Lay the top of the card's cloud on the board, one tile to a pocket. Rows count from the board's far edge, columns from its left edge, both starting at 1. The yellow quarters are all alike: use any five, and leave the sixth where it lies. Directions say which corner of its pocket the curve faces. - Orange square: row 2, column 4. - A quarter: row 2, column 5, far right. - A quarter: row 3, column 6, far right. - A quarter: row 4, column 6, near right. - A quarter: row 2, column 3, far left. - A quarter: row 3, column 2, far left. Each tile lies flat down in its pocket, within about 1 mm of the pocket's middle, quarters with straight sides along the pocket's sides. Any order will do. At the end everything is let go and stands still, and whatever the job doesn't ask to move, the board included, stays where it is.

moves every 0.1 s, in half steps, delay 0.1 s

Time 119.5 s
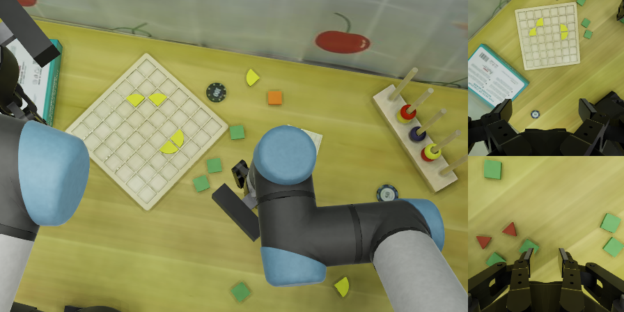C577 R515740277493599491424500565032 L432672303502600500565499424085

R638516368491420507500
R633518374491422505500
R622520384491428505500
R613522391491434505500
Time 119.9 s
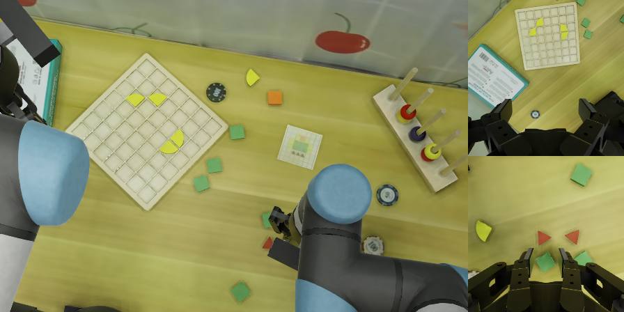C577 R532741262495599486407500536032 L432672303502600500565499424085

R596524407492442503500
R585526417492450503500
R564526436494462501500
R550526451496470501500
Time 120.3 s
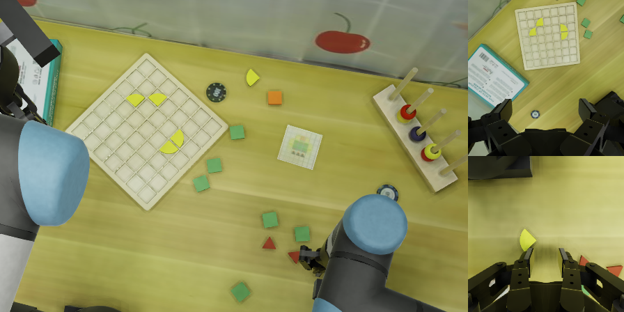C577 R542744252497598482401500515032 L432672303502600500565499424085

R531522468498482500500
R519520481498488500500
R509514491
R507510497
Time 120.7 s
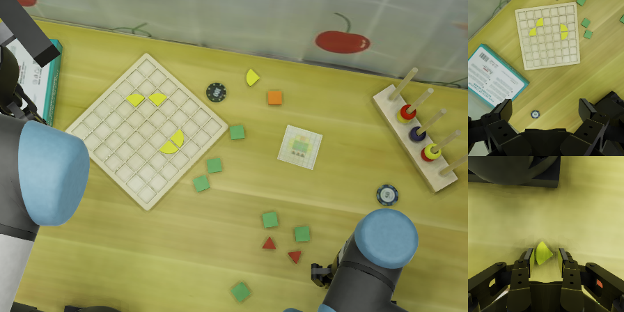C577 R547747247499598480400500505032 L432672303502600500565499424085

R502506498
hold
hold
hold
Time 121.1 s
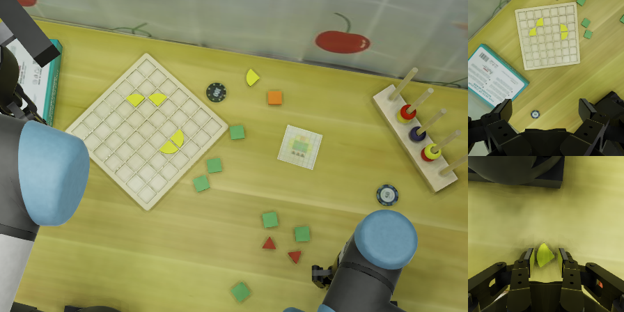C577 R547748247499598480400500504032 L432672303502600500565499424085

hold
R502504500
R502508500
R502508500
R500508500
R500506500
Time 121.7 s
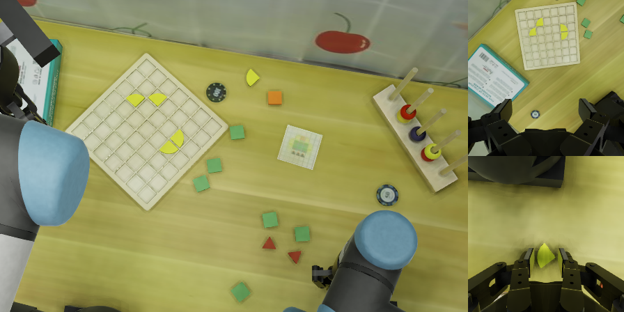C577 R547748247499598480400500505032 L432672303502600500565499424085

R500504500
hold
hold
hold
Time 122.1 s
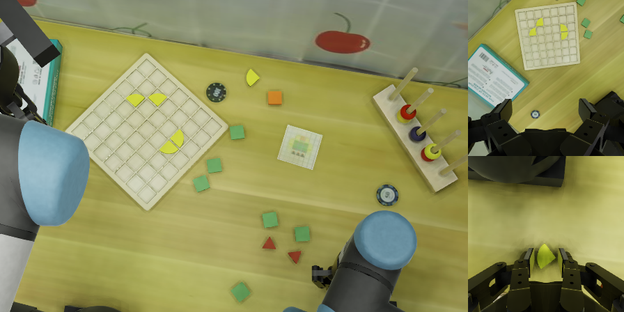C577 R547749247499598480400500505032 L432672303502600500565499424085

hold
R500500500500500500492
R500500500500500500492
R500500500500500500487
R500500500500500500487
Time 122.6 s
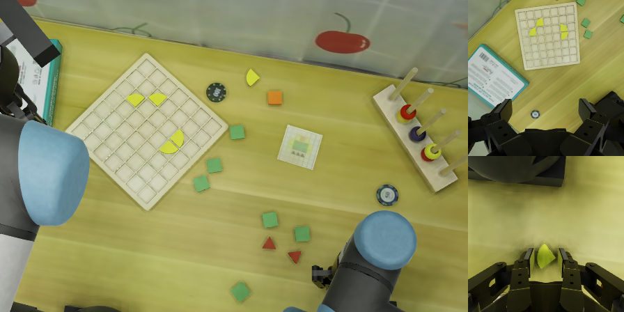C577 R547749247499598480400500505028 L432672303502600500565499424085

R500498500500500500491
R500498500500500500495
R500496500
R500492500
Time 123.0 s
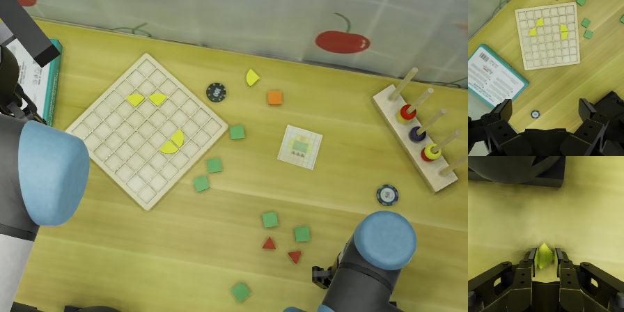C577 R547749246499598479400500505023 L432672303502600500565499424085

R500494502
R502494502
R502494502
R502496502
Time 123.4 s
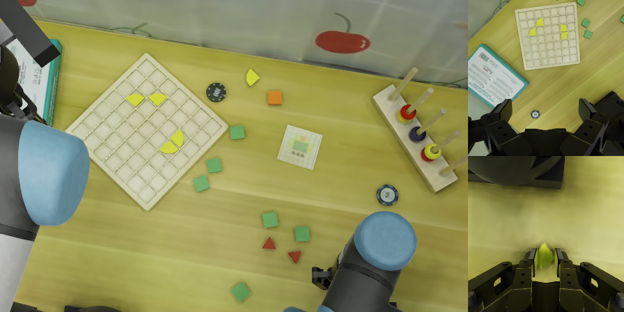C577 R547748246499598479400500505023 L432672303502600500565499424085

R501496504
R501496504
R501496504
hold
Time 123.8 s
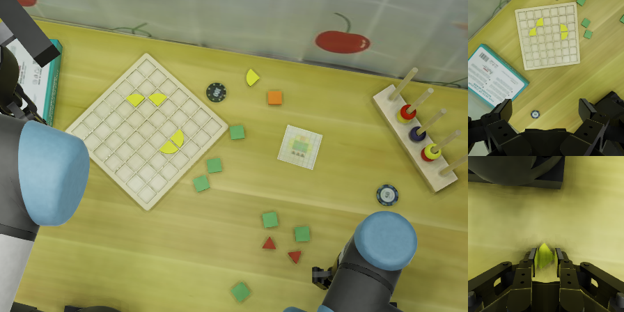C577 R547748246499598479400500505023 L432672303502600500565499424085

hold
hold
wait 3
R500494498500500500490
R500488498
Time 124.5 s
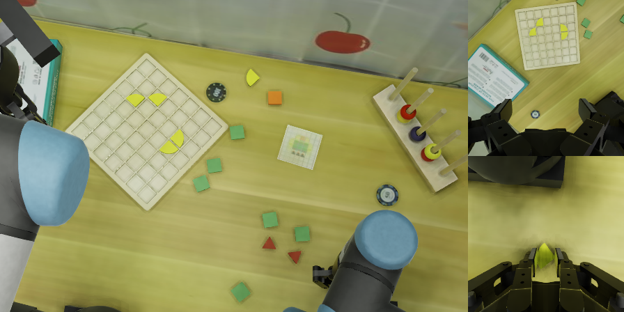C577 R547748247499598480400500505023 L432672303502600500565499424085

R500484498
R500482500
R500486500
R500490500
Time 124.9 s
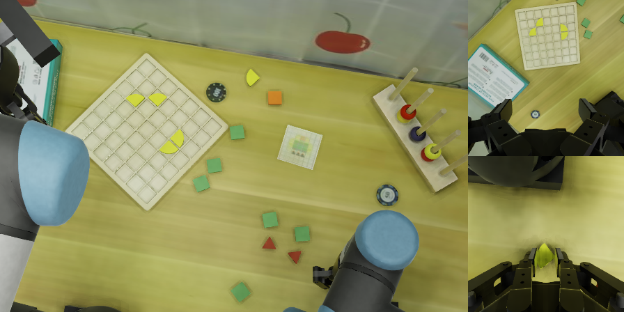C577 R547746246499598480400500504023 L432672303502600500565499424085

R500494500
hold
hold
hold
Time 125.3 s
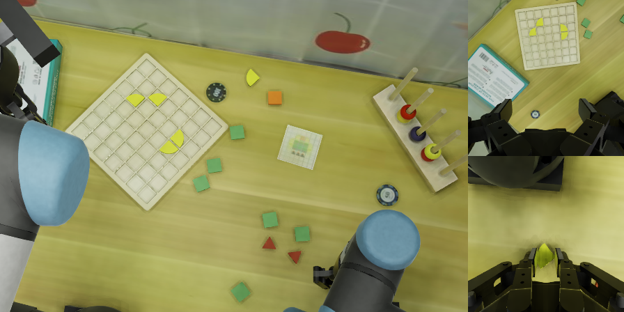C577 R547745246499598480400500505023 L432672303502600500565499424085

hold
R495492505
R490482511
R476476525500498500490
R464472537
R446474555500496500490
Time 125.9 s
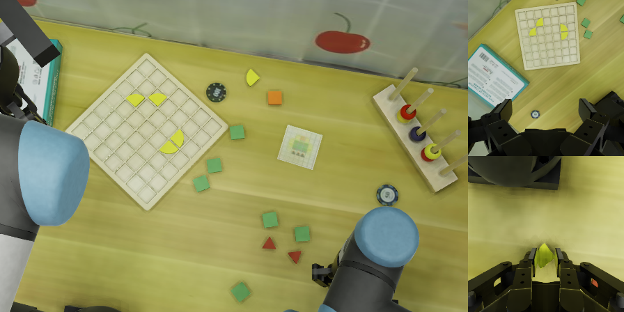C577 R545743248499598480400500504023 L432672303502600500565499424085

R431476569500494500490
R415480587500492500490
R403484599500492500490
R389488611500490500490
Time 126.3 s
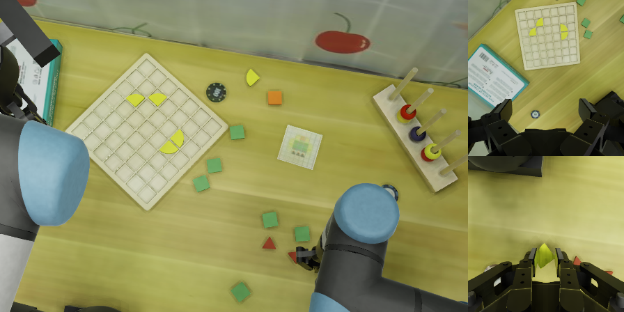C577 R537740257500598480400500502023 L432672303502600500565499424085

R380492620500490500490
R370496629500490502490
R365500636500490502490
R358504641500490500490
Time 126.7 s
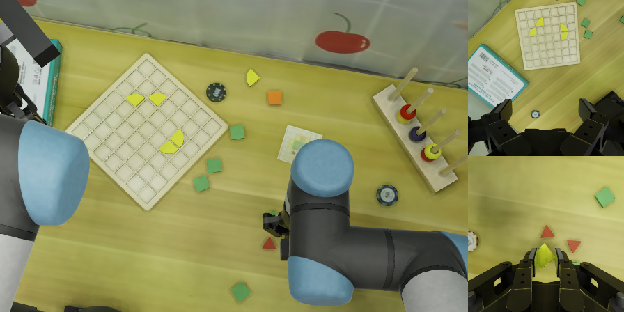C577 R523738272501598480400500498023 L432672303502600500565499424085

R356508645500488500490
R354510644500488500490
R354514644500488500490
R356516641500488500490
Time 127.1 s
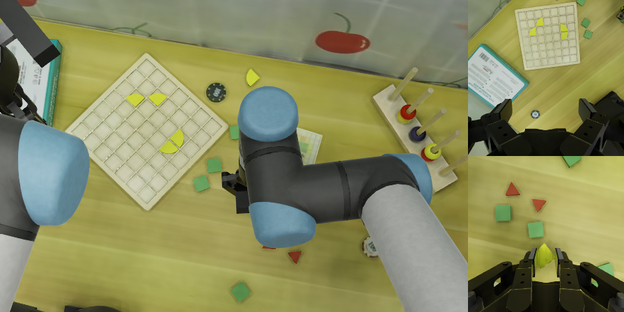C577 R506739289502598480400500493023 L432672303502600500565499424085

R361518637500488500490
R368522630500490500490
R375524625500490500490
R384526615500492500490
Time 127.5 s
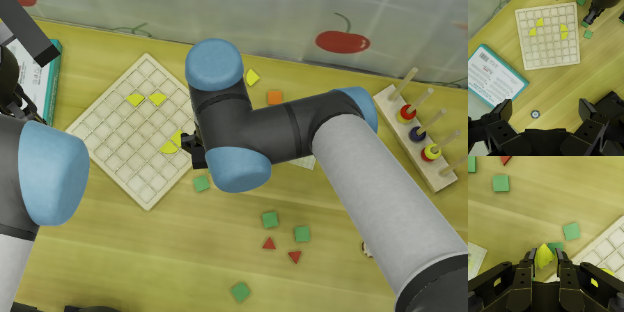C577 R490740306502598480401500488023 L432672303502600500565499424085

R394526606500492500490
R408528590498492500490
R420528579498494500490
R439530560
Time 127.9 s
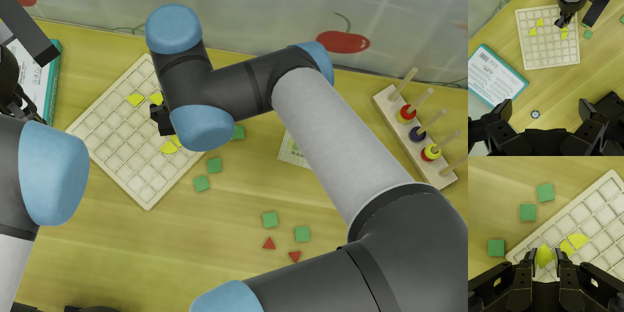C577 R479742317503598481401500485023 L432672303502600500565499424085

R453530546
R470528528
R484524516
R491518507
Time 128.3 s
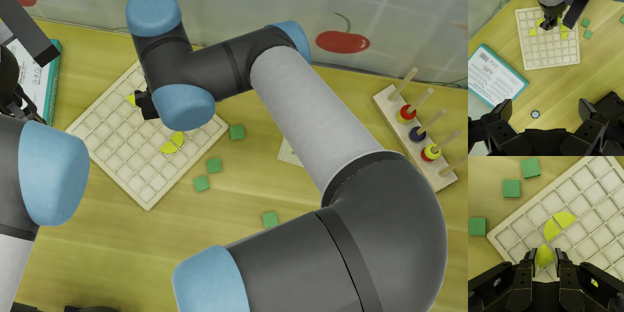C577 R472746324503598480401500484023 L432672303502600500565499424085

R495514503
R498510502
R498508500
R500506500
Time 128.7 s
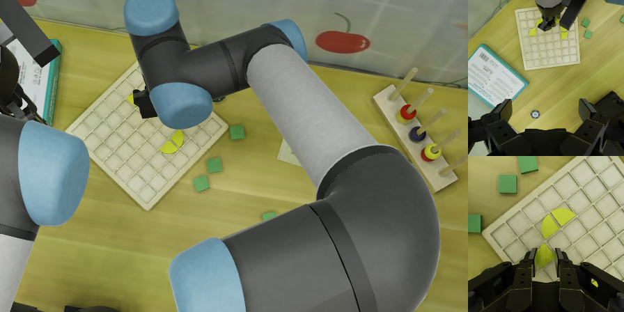C577 R472747324503598480401500484023 L432672303502600500565499424085

hold
hold
hold
hold
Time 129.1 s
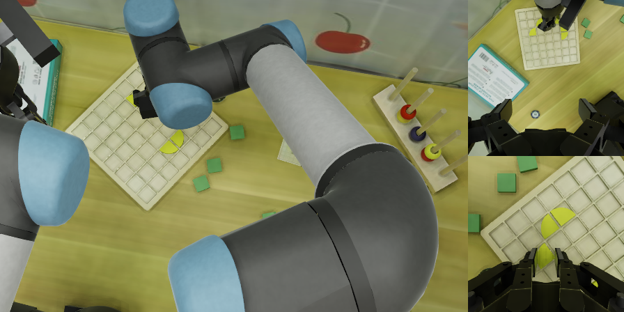C577 R472747324503598480401500484023 L432672303502600500565499424085

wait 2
R500500498500500500514
R500500500500500500509
R500500500500500500509
R500500500500500500509
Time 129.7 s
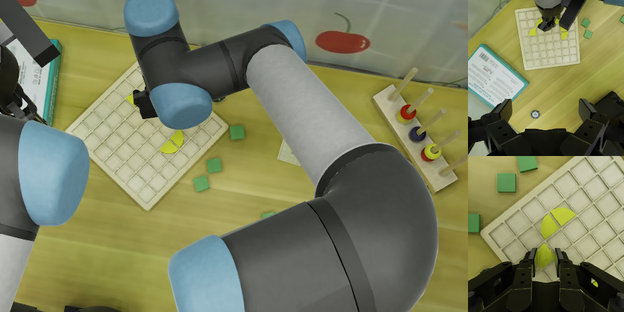C577 R472747324503598480401500484023 L432672303502600500565499424085

R500494500500500500509
R500488500
R514472502502500500500
R527456506504500501500
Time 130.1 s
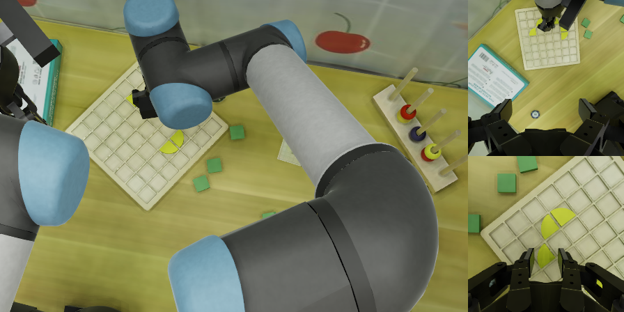C577 R472747324503598480401500484032 L432672303502600500565499424085

R560454515508504501500
R592456521512508502500
R627468529516512502500
R652478536520514503500
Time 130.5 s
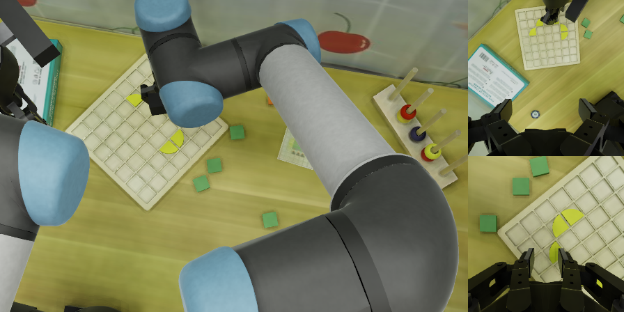C577 R478743325503598482401500485032 L432672303502600500565499424085

R668492539522516503500
R678502542522518501500
R674514539522516501500
R667524536520516501500
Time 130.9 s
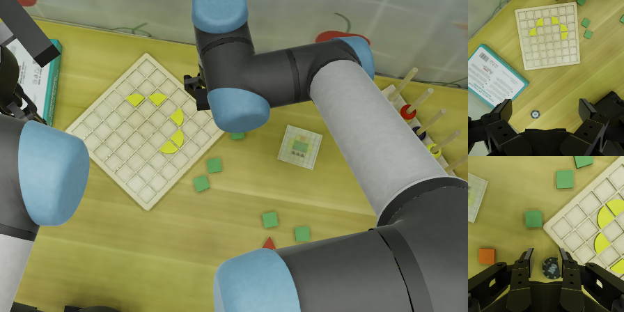C577 R499742331500600491400500492032 L432672303502600500565499424085

R637532530518512501500
R610536524514510500500
R572532517510508499500
R545526511506504499500
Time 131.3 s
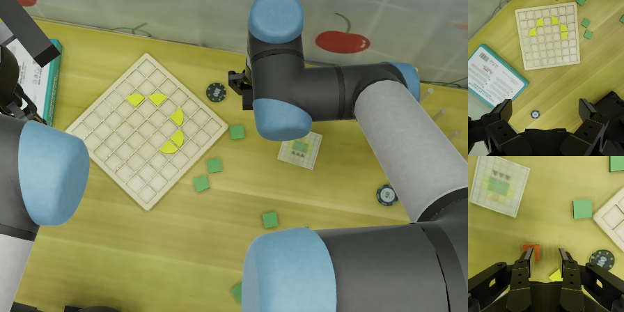C577 R515745334500600499400500497032 L432672303502600500565499424085

R525520506
R514512502
R508508501
R504504501
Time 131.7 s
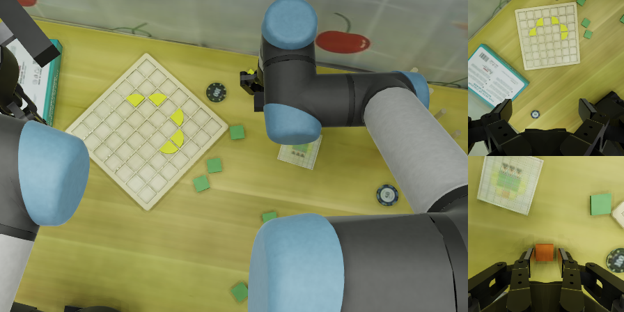C577 R518747335500600500400500498032 L432672303502600500565499424085

R502504500
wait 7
R500504500
R502508500
R502510500
R502510500
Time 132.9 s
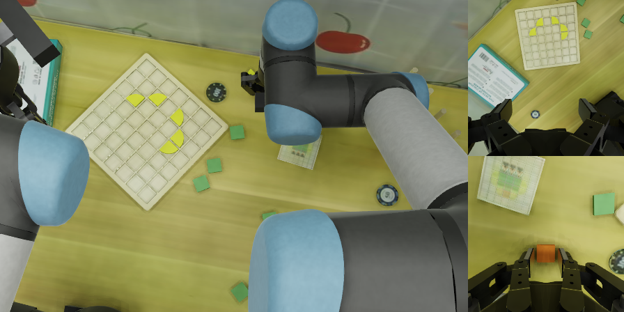C577 R518748335500600500400500498032 L432672303502600500565499424085

R500506500
R500504500
hold
hold
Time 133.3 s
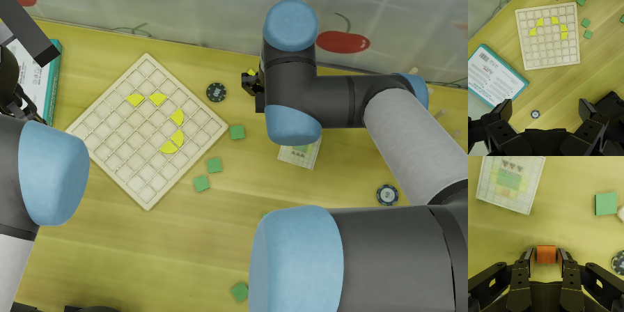C577 R518749335500600500400500498032 L432672303502600500565499424085

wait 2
R500500500500500500493
R500500500500500500493
R500498500500500500487
R500498500500500500487
R500498500500500500490
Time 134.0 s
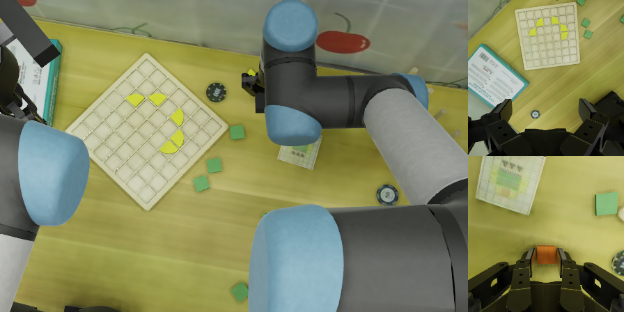C577 R518749335500600500400500498025 L432672303502600500565499424085

R500496500500500500494
R500488500500500500490
R500478500500502500490
R484462500500494500490
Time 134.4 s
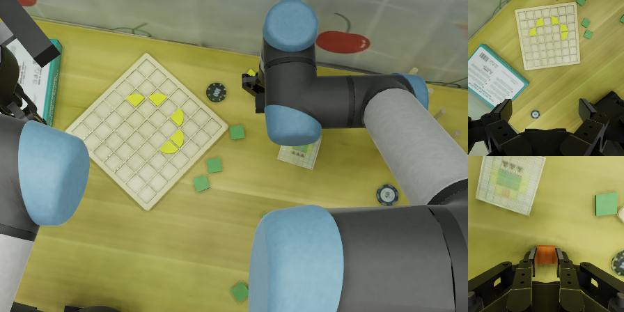C577 R518749335500600500400500498023 L432672303502600500565499424085

R470448500500488500490
R432446496500470500490
R400448492502454500490
R362460488502436500490
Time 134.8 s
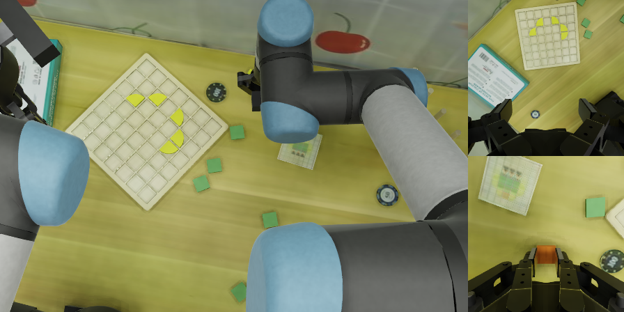C577 R514744334500600499400500491023 L432672303502600500565499424085

R335472484502424500490
R314486483502416500490
R305500482500410500490
R309514480500414500490
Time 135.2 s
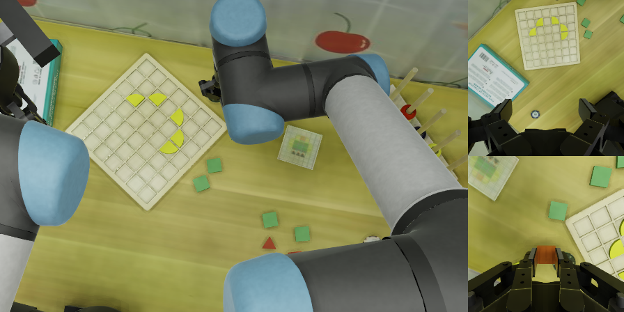C577 R494741332500600500408500460023 L432672303502600500565499424085

R319524482500416500490
R351534484500432500490
R379540486500444500490
R418536492500464500490
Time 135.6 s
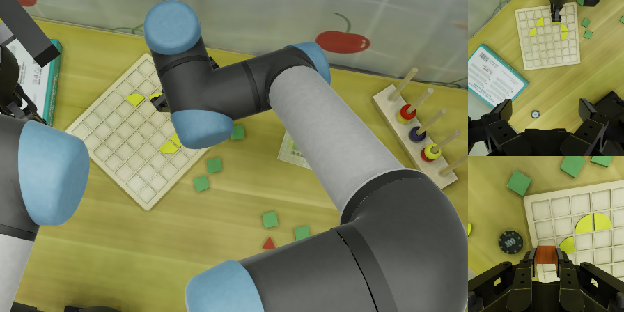C577 R474744330500600500426500433023 L432672303502600500565499424085

R448530495500478500490
R472520498500488500490
R484512500502494502490
R492506503
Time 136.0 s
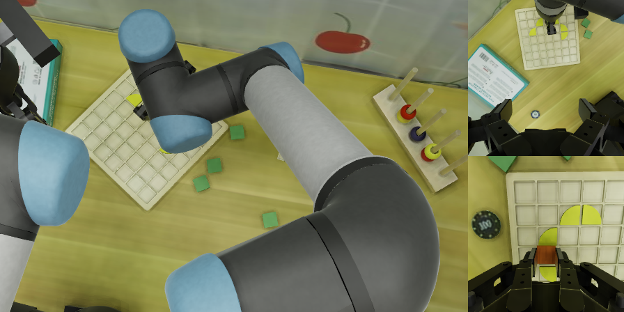C577 R469747329501600499432500427023 L432672303502600500565499424085

R493502503
R496502501
hold
hold
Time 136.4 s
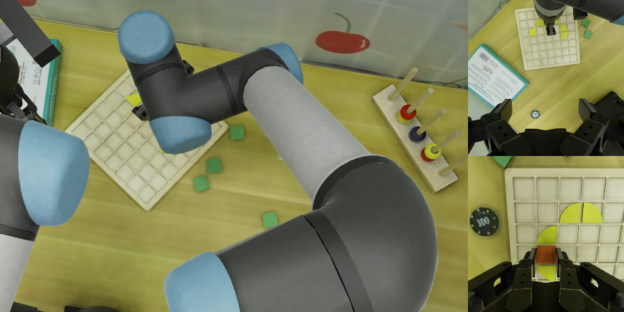C577 R468747330500600500432500426023 L432672303502600500565499424085

hold
hold
hold
hold
R498500500
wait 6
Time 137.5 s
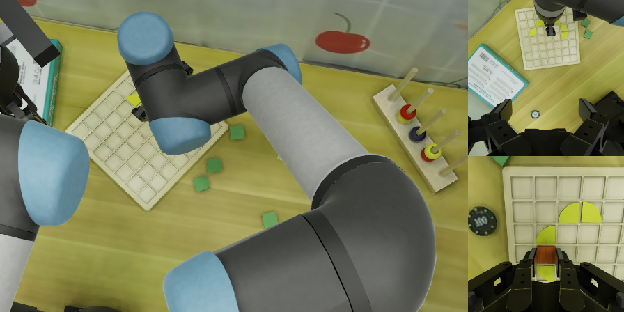C577 R468748329499600500433500426023 L432672303502600500565499424085

hold
hold
hold
hold
R502500502
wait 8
R500500500500500500514
R500500500500500500509
R500500500500500500509
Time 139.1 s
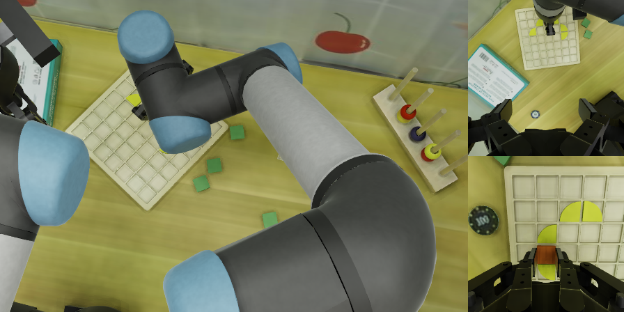C577 R468748330499600500433500426023 L432672303502600500565499424085

R500500500500500500509
R498490500500500500513
R496478499
R488454502500500498514
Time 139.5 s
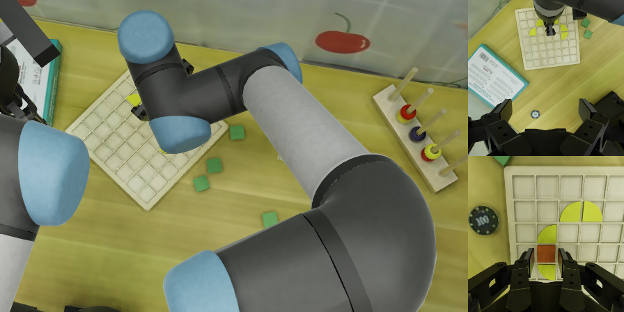C577 R468748330500600500433500426032 L432672303502600500565499424085

R477430503500500500514
R461408506500500500523
R449390507500500500520
R438386509500500500526
